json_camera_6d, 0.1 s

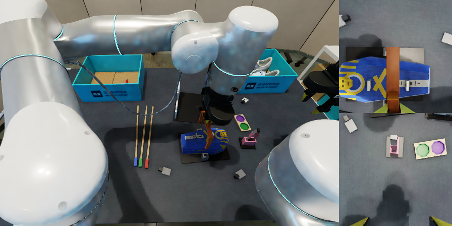R 528 -29 583, 0 61 79, -1 -79 61, 61. L 154 29 617, -3 62 78, -99 6 -8, 10. Camera 736, 0 -61 -79
{"right": {"position": [0.528, -0.029, 0.583], "rotation": [-1.000, 0.009, -0.005, -0.010, -0.791, 0.611], "gripper": 0.061}, "left": {"position": [0.154, 0.029, 0.617], "rotation": [0.103, 0.780, -0.618, -0.994, 0.064, -0.084], "gripper": 0.010}}

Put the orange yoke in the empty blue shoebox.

{"right": {"position": [0.528, -0.029, 0.584], "rotation": [-1.000, 0.008, -0.005, -0.010, -0.792, 0.611], "gripper": 0.062}, "left": {"position": [0.127, -0.028, 0.592], "rotation": [0.208, 0.775, -0.597, -0.978, 0.163, -0.129], "gripper": 0.000}}
